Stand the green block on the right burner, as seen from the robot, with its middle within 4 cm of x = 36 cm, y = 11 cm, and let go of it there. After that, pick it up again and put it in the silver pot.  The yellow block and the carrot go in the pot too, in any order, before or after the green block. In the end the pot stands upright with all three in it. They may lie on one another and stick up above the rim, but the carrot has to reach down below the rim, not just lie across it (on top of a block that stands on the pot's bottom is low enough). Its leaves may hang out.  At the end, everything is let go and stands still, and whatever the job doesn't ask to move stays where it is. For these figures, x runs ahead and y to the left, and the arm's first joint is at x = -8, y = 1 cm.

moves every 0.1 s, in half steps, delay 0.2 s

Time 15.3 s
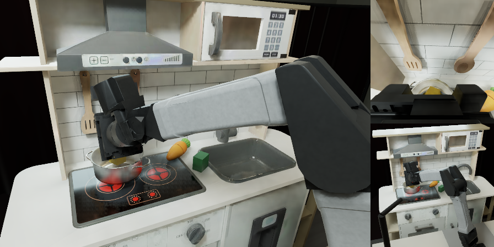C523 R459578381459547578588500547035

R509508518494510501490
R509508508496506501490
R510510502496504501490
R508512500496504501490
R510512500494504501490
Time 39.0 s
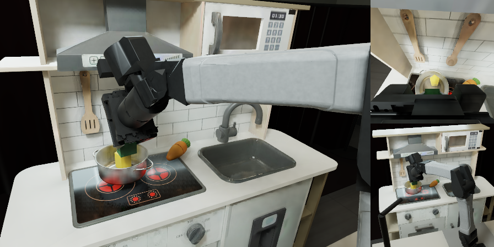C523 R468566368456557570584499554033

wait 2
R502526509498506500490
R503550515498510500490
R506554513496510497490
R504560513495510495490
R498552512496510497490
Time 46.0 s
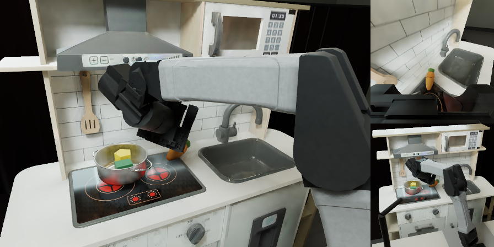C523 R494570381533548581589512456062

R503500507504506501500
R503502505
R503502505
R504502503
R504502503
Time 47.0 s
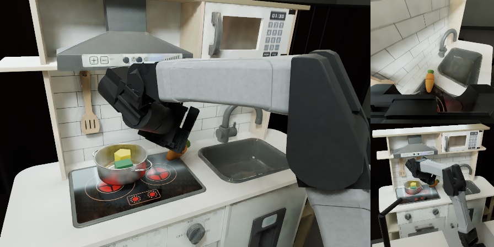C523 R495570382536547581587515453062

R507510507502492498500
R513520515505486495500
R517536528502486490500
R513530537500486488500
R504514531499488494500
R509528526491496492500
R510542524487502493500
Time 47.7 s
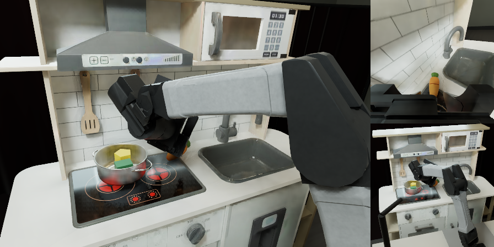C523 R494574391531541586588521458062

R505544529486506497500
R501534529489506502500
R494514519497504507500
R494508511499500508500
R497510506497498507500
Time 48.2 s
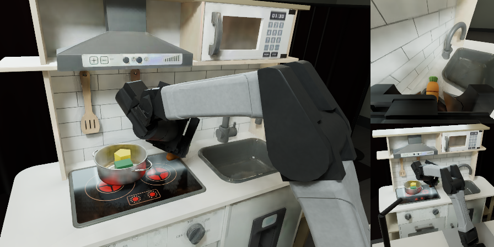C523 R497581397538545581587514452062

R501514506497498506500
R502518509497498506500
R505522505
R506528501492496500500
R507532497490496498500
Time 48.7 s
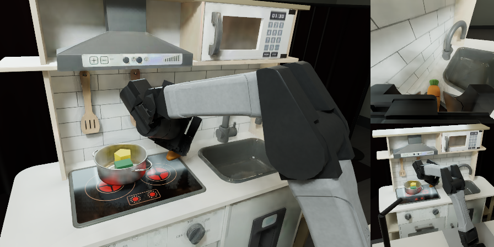C523 R498581399537545581585518451062

R503528494493496497500
R501528492493496497500
R500528490493494497500
R500528490493494497500
R500526490493496497500
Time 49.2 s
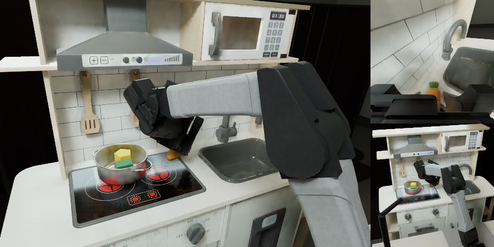C523 R499581400537545581585518451062

R500522492493496497500
R500518492494496497500
R499514494494496497500
R499508496
hold
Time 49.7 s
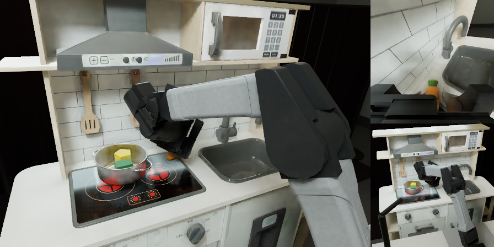C523 R499585399537547580586515451062

hold
hold
R498498500500500500460
R498498500500500500460
R500498502502500500460
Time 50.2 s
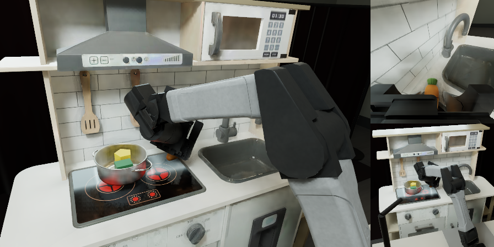C523 R499585399536548580586515452048

R500498502502500500466
R500498500500500500467
R500500498500500500467
R502476498503500505490
R503452496509502508490
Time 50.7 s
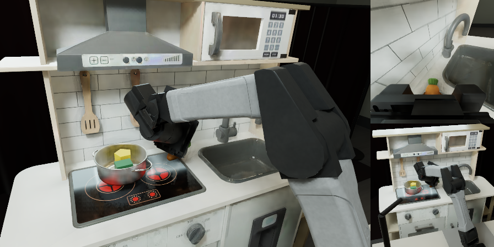C523 R499585399536548580587515452034

R506454489509492506490
R512456482512484502490
R517446475513474498490
R518438469516466493490
R509430463516460489490
R502428456515456485490
R491428453512456482490
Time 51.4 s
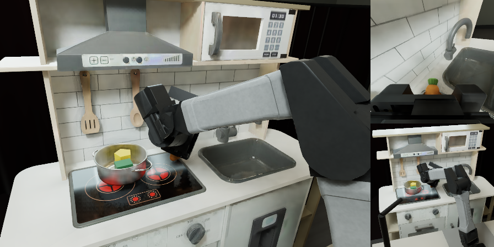C523 R500581396523539589592521467034

R475426448512456482490
R440418450512464482490
R418412452511474484490
R409420456508484489490
R411426465509492496490
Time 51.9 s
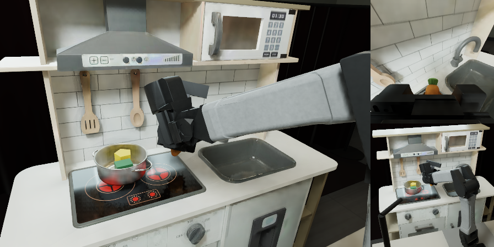C523 R494572387505534594599509492034

R420450469507498497490
R426474470501496496490
R432480473500494500490
R439478478501494504490
R448474482501494506490
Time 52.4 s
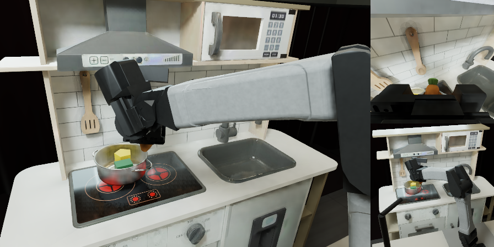C523 R477566379498535594600501501034

R458476484501496506490
R464482487501498506490
R468486488501498504490
R470490488499498504490
R474488489500498502490
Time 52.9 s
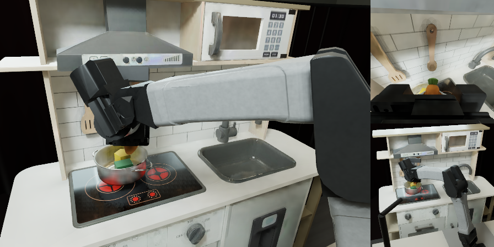C523 R470566377495537593600500505034

R473486491
R474486489501498504490
R474486489
R479484492
R483480495503500507490
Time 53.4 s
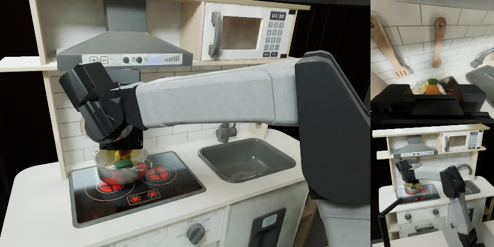C523 R468568375495539592600496507034

R487478495503500507490
R486478497503500507490
R486480497503500507490
R487478495503500507490
R489482496503500507490
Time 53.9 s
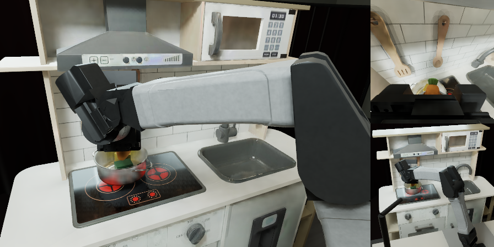C523 R467568375494539592600496508034

R494490497
R498496500
R502496502
R502496502
R502496502
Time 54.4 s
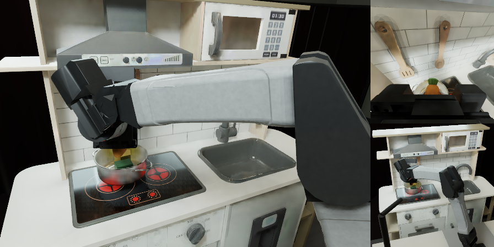C523 R465567374493539592600499508034

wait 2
R508514512502498500490
R513526519502496498490
R523542519500494492490
R529552510492496486490
R527542509492500490490
R519536506491500492490
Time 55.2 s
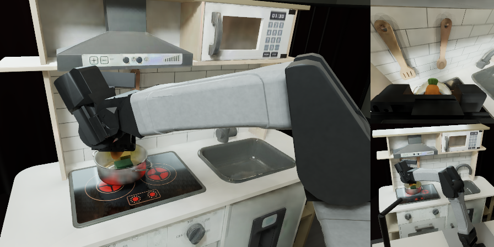C523 R464570376491536593600501509034

R518542503491500492490
R516540503491500492490
R508530501493500495490
R500522498494498497490
R500520500494498497490
R502518500
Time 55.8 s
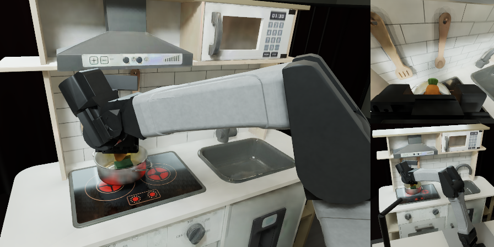C523 R465570377492537593600501508034

R504516503
R504516503
R504516503
R504516503
R502514500
R502510500
R502506502
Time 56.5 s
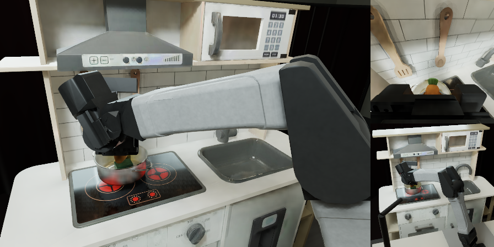C523 R465572376492538592600500509034

R504506503
R504504503
R504502501
hold
hold
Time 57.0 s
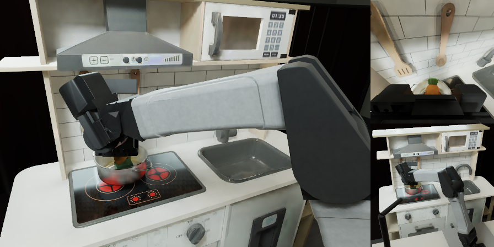C523 R465572376491539592600500509034

hold
R502502500500500500530
R502502500500500500530
R502502500500500500528
R502502498500500500507
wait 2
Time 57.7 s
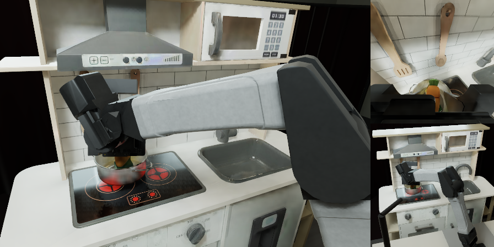C523 R465572377492539592600500509063

hold
hold
R504470499505500505500
R507444495506500511500
R508416481506496513500
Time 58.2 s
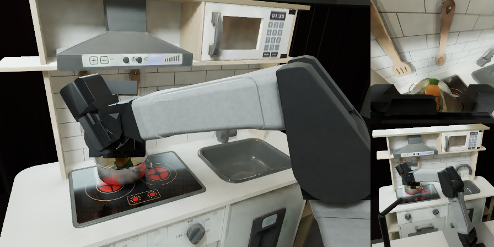C523 R465573376492539592600500509063

R508386469505494515500
R530398459499488508500
R547418458491482504500
R546442464489480502500
R549458454484472499505
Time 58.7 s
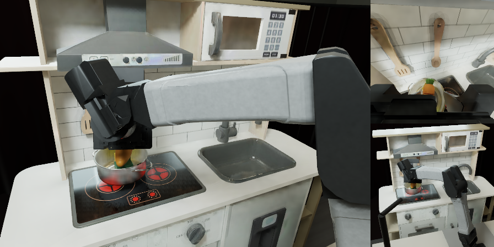C523 R470564372489542590599500513063

R550472452481470494505
R542474453483470495500
R531468457486472499500
R526470460488472498500
R525476466488476498500
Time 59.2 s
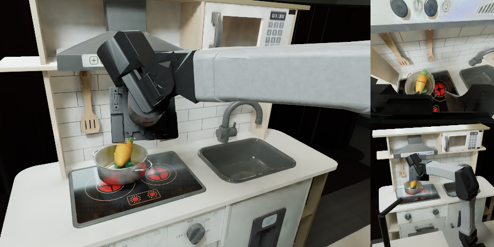C523 R480560364478553582597500526068

R522478470490478498500
R517480475494482499500
R515480476496484499500
R515480476496484499500
R517482477496486497500
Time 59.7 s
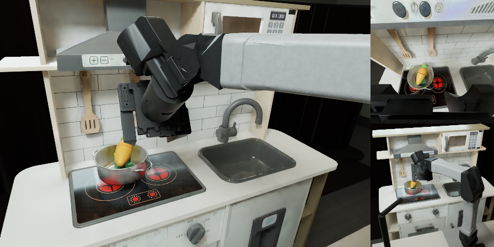C523 R484559360471560575593501536068

R518480479496486499500
R516480481498488500500
R513480484500490500500
R509482487500492500500
R508484489502494500500
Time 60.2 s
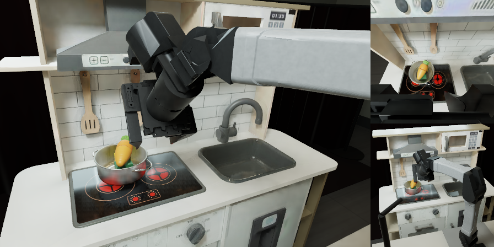C523 R486558357467563571591501541068

R508482491
R509482494
R507480493
R507484495
R505492497
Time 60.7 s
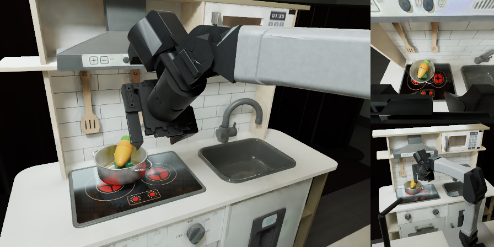C523 R486557356466563570590501543068

hold
hold
hold
hold
hold
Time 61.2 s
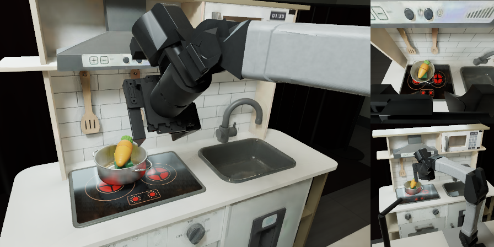C523 R487556356465562570590501543068

hold
hold
hold
hold
hold
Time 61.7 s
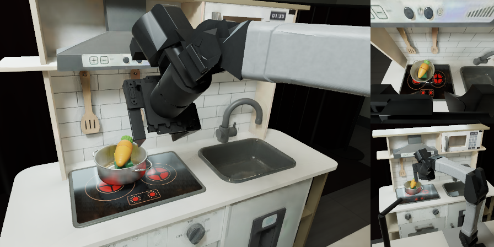C523 R487556356465562570590501543068

hold
hold
hold
hold
hold
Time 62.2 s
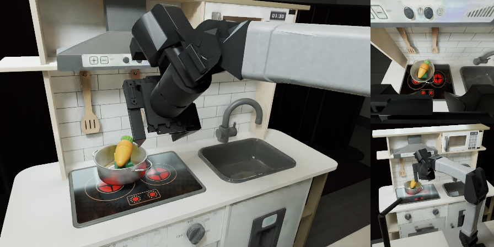C523 R487556356465562570590501543068

done
